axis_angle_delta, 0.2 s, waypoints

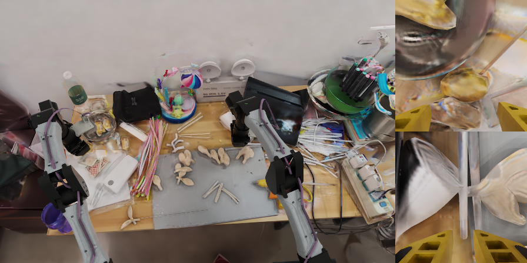R 485 -141 41, 2 2 -100, -100 4 -2, 18. L 505 474 49, 17 -17 -97, -79 -61 -3, 59. Camera -49 50 1061, 50 -3 -87, -6 -100 0

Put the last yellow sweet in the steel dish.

right position: 0.0 0.3 -0.9; rotation: 0.03 1.00 0.00 0.4; gripper: 1.7
left position: 0.3 -0.5 -2.2; rotation: -0.05 1.00 0.00 1.0; gripper: 6.0
